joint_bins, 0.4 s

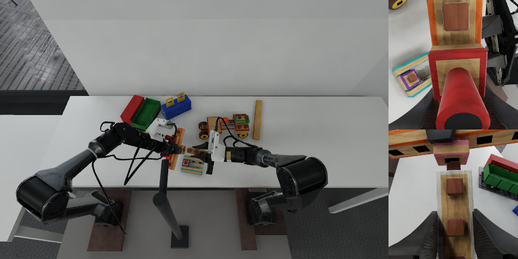R joints 20 83 -20 -72 -57 12, 197 -46 147, 23 92 -33, 94 -12 32, 31. L joints -28 72 -47 -58 51 30, 184 32 192, 7 -76 -64, -52 -58 63, 31. Camera -175 -37 889, 54 0 -84, 0 -100 0

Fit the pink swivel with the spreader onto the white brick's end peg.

128 128 128 128 128 128 0 128 128 128 128 128 127 0
